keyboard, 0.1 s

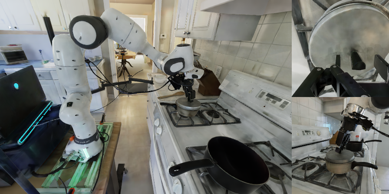R 290 377 675, 30 95 10, -13 -6 99, 56. Camera 496, 1 48 88, 100 -1 0

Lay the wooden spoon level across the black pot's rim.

> d1 r17 w2 z16
